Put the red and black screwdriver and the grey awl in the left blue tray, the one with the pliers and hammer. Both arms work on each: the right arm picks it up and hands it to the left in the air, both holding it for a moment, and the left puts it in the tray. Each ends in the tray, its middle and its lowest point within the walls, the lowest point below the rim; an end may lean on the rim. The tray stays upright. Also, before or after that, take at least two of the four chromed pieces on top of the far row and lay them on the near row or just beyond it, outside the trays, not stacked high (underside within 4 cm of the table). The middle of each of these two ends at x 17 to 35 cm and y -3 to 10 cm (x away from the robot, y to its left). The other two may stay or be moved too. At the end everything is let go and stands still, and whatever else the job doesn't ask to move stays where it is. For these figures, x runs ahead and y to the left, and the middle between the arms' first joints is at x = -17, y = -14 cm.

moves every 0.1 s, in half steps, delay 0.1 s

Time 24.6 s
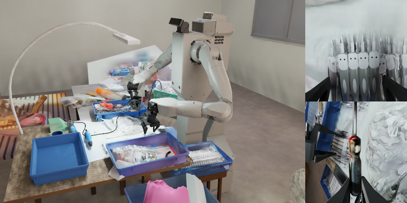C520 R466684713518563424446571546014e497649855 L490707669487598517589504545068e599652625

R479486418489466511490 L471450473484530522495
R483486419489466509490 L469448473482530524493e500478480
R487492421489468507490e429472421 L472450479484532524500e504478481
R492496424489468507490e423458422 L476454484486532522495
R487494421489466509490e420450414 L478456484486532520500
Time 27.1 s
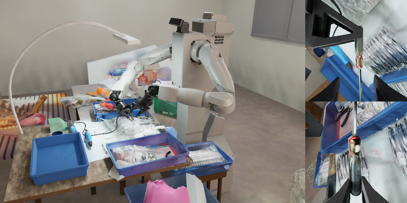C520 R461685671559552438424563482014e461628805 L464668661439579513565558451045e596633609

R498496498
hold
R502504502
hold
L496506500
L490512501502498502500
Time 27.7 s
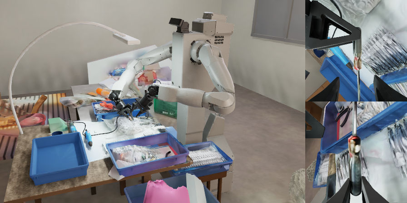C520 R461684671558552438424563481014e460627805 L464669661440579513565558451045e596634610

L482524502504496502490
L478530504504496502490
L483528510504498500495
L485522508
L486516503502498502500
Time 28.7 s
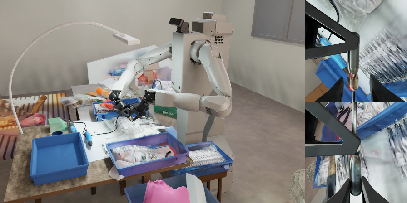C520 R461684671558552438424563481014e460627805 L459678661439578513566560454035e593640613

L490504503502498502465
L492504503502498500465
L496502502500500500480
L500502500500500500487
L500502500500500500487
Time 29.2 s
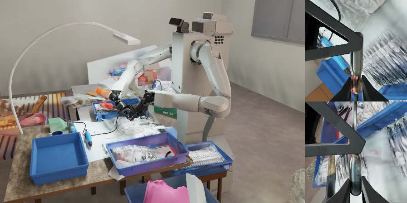C520 R461684671558552438424563482014e460627805 L457679662438577514565561454014e592641614

L500502500500498500487
hold
R500498502500500500529
R498498502500500500529
R489492511502500500523 L500500500
R482484522 L504500498502500498490
R482484536504508500500 L517504486505498491490
R485490548508514499500 L531508474506494485490
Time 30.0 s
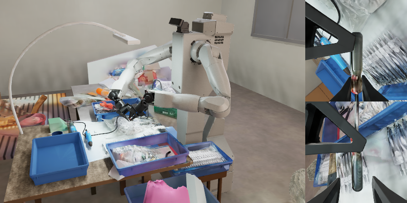C520 R460683672558552438424563481041e460626806 L457679662438577514566560455014e592641614

R502504556512520499500 L546514459508490479490
R518518558516524496500 L555516450509490475490
R535526561515524494500e518506576 L559518449511488473490
R539530560515524494500e516498573 L559518447511488473490
R531520559516524496496 L559518447511488473490
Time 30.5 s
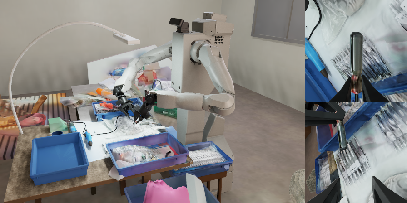C520 R461683684545559433424564505041e463627823 L468682653453586519580550468014e598635610

R522508554514526498500 L559518447511488473490
R526514556514526497500 L559518447511488475490
R530518557516524496500e516488559 L559518449511490475490
R534524557516524496500e514484555 L563520449511490473490
R530518555516524496500 L561518447511488473490
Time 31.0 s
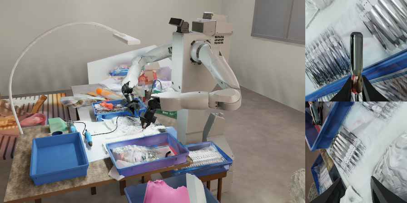C520 R467687697531568433429563532038e468627838 L482686642472593526593533482014e604627606

R519504548512526499495 L559516447511488473490
R524510552514526498495 L559516449511488473490
R530518555514526497500 L557516450513490472490
R534522555513526495500 L559516449513490472490
R532524553515526494500 L551522454510490479490
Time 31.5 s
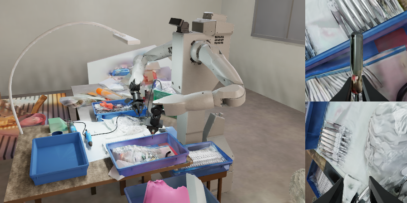C520 R472689709515575436441559555033e472625849 L497690631492593535599511494014e608621604

R530524551516524496500 L546530461506492483490
R531524549514524497500e536518534 L535548474505496487490
R532526551514526497500e538522534 L526560481503498494490
R536532554515526494495 L521568490
R538532554517524494495 L518572496
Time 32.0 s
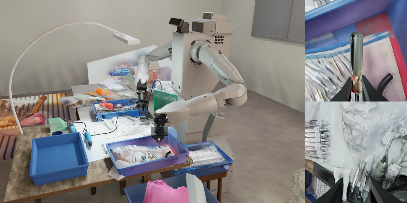C520 R478695720502583444458551575032e479628857 L505700622499592539600501500014e610620604

R529526543514524497500 L514562498
R526526537512522497500 L510548497
R518534520508514497500 L504530500
R515538504506508497500 L500516500e499518510
R508532495 L500508500500502500517
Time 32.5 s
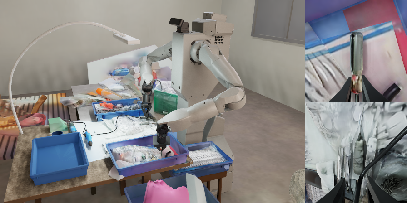C520 R483701729496588453474544586028e483630860 L508713621500592539600500501014e610625607

R503522490 L500506502500502500517
R501510492 L506504501500502498514
R502506496 L504498502
R502504500 L502476502
R502502500 L502456502
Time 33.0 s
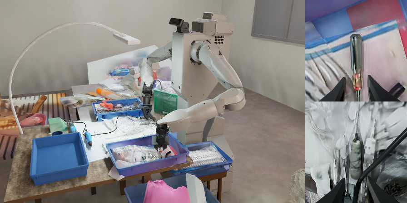C520 R483705728495589454475543587028e484632858 L507713621500592539600500500029e610626607

L498448504
R502504500 L498452496
R504502500 L500462498
L498468502
L500474502
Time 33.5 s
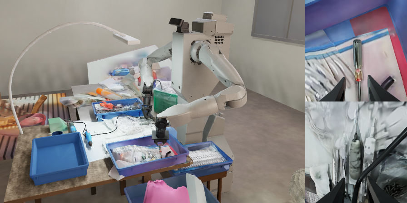C520 R484705728495589454475543587028e484632858 L507703622500592539600500500029e611622605

L500482502
L500484500
L500482500
L500482502
L498480500
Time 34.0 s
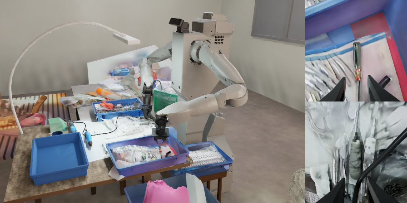C520 R484705728495589454475543587028e484632858 L507700623500592539600500500029e611620604

L498482500
L500488500
L500494500
hold
hold
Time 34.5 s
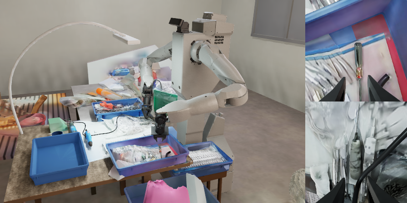C520 R484705728495589454475543587028e484632858 L506697623500592539600500500029e611619604

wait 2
R493502495
R487502489
R478502482500504500500
R474502479
R476502478500504500500
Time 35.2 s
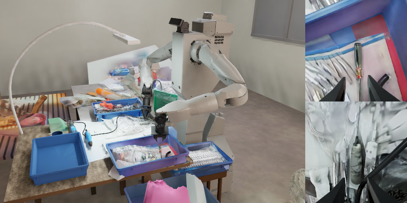C520 R482707726495589455476543587028e483633857 L506697623500592539600500499029e611619604

R480500486
R487504489
R487506491500502500500
R487508489
R489506489500502500500
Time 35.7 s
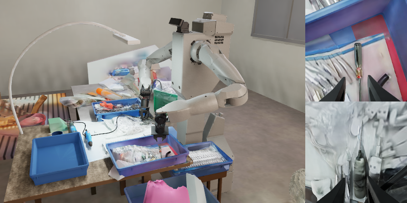C520 R478708723494589455477543588028e482635853 L506697623500592539600500499029e611619604

R491504493
R495504494
R495506494
R496504496
hold
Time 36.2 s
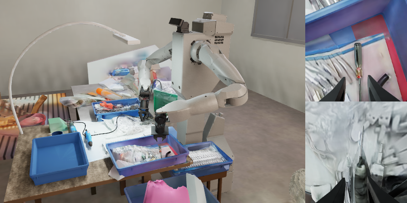C520 R477710722493589455478542588028e481636852 L506697623500592539600500499029e611619604

hold
hold
R498510498 L500492502500502502500
R498520496 L498482504499504506500
R506520495 L493464507495508513500
R518516496 L491450507494512515500
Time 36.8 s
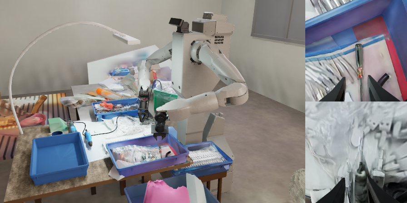C520 R475711721492589455478543588028e481637851 L505694623498592539600503498029e611617603

R536514500 L489448513494514517506
R547508503 L482450518494514519506
R551506505 L475462529494514517506
R549506507e521516508 L466470536494516517500
R533508505e517514506 L458472543494516519505
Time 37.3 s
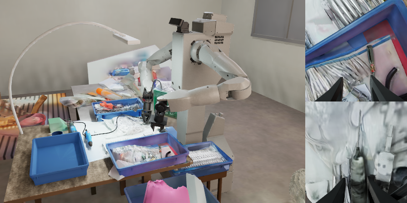C520 R484714721492589455478543588028e483639851 L501682627489594533598516486036e613610601

R526510503 L451472550496516521500
R510506501500500500472 L453472547496516521505
R508504499500500498472 L451472548496514521500
R504502500500500500481 L455474545496514519500
R502502500500500500481 L455474545496514519500
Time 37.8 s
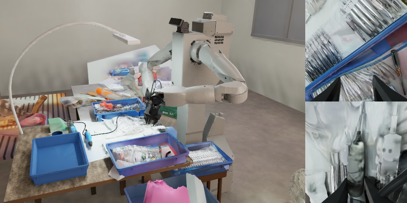C520 R487715721493589454478543588020e486641851 L490675637479593530591530473042e609616602

R502502500500500500481 L473484529497508512500
R502498500 L482490520499506508500
R502494500 L486494516499506506500
R498482500 L489496509
R496472500 L492496505
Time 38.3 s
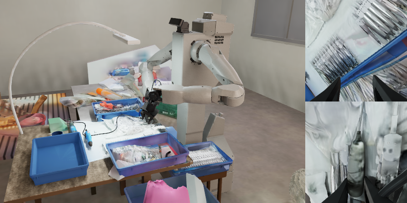C520 R488715721493589455478543588020e486641851 L485672642473592530587536466042e606620603

R498476500 L498500502
R492478501
R490480505
R492480505
R494482503
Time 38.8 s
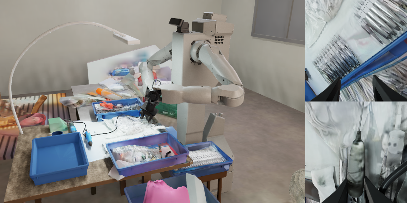C520 R488710721493589454478543587020e485640852 L484672643473592530586537466042e605621603

R492482503
R494482503
R494482505e486482503
R494488505e486484502
R490490501
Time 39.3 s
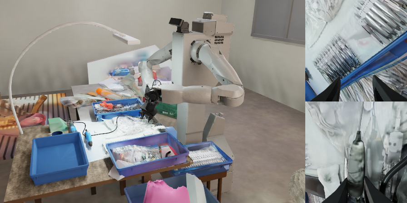C520 R488707721494589455478543587020e484638852 L484672643473591530586537466042e605621603

R494496503
hold
hold
hold
hold
hold
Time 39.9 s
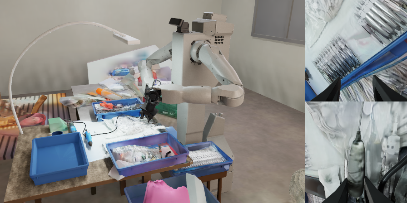C520 R487706721493589455478543588020e482637852 L484672643472591530586537466042e605621604

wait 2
R497494492496496500490 L497500506500502504500
R492490483494492501490 L493500513499504506500
R484478465487480505490 L487502526495510511500
R477468450481474508490 L480502536494514517500
R466462443479470510490 L479500545496516519500
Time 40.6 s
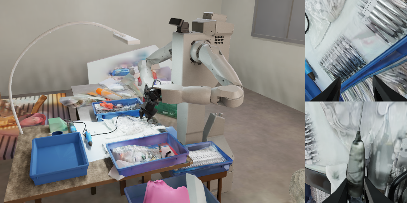C520 R487703717497585448470549582020e481636851 L481672645468590528582542460042e605622604

R467462439477468511490 L479498545496516521500
R469466437477468513490 L476500543494516521500
R469470435477470511490e484506467 L479504545492518519500
R469474433477468511490e486510461 L479502547494518519500
R471478433477468511490 L477498545494516521500
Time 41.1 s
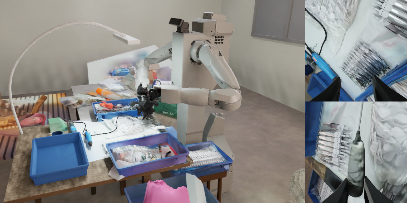C520 R479694702507572431445561558020e476634846 L475672656456585529566552446042e603628607

R477484436479468508490 L476498543494516521500
R473480433479468508490 L478500541494516519500
R469478433479470510490 L487502532497512512500
R471480441481474510490 L492500519499506506500
R481486456487482507490 L495500509
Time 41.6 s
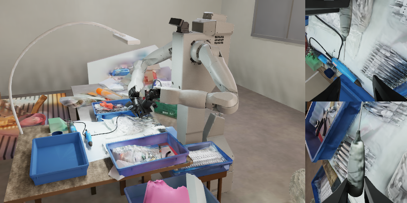C520 R473689687524558422429565527020e471634835 L470672665447579531550559436042e601633610

R486490465491486507490 L496500504
R491492469492486505490
R491494471492486505490e495506468
R489492475492488505490e497506472
R492494479494492503490
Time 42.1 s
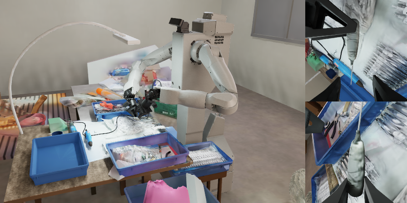C520 R469686679531552420424564511020e468634827 L470672666447579531549559436042e601634610

R495500487498494502490
R497500486498494502490
R496496484496492502490
R494494483494492503490
R494494485496494502490
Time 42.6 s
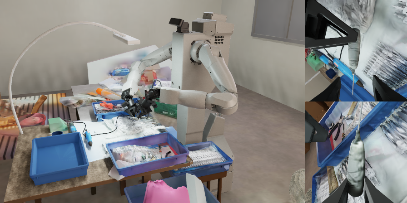C520 R468685676536549420423563504020e467634824 L470672666447579531549559436042e601634610

R497498490
R502500496
R502502498
hold
hold
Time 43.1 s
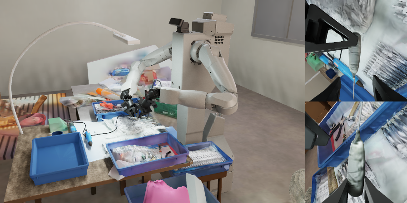C520 R468685675537548421422563502020e467634822 L470672666447579531549559436042e601634610

hold
hold
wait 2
L496506502500502502500
L492512505
L486522516500502500500
